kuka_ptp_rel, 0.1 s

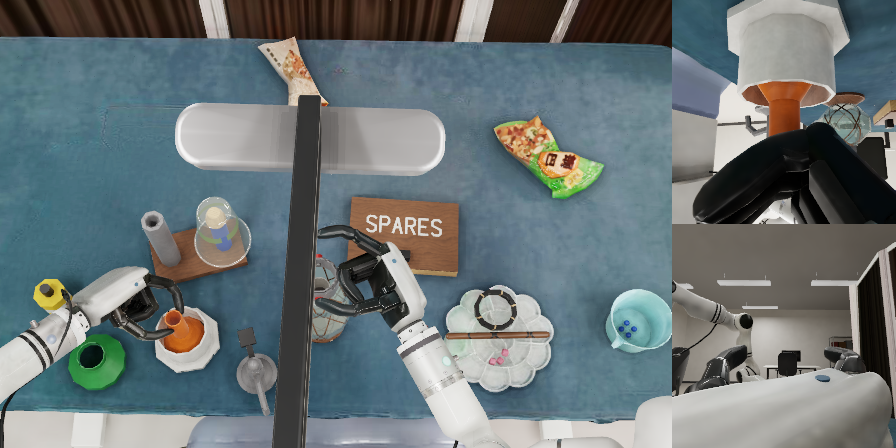R joints 30 -99 19 -109 -77 66 38, 352 0 317, -1 87 50, 100 1 1, 80, tips -1 83 135, -11 152 147, -18 70 92, -34 75 80, -51 77 69. L joints -46 -77 25 -70 89 72 -54, 351 221 106, -31 -81 -50, 94 -35 -1, 24, tips -2 98 117, 17 122 145, 20 69 88, 37 74 78, 53 77 69. Camera 7 -18 1209, 42 0 -91, 0 -100 0

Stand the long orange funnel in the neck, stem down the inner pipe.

R: GRIP(85.7)
L: PTP_REL {A1 -0.51, A2 1.28, A3 0.06, A4 -1.40, A5 0.07, A6 -0.01, A7 0.07}
L: GRIP(9.8)
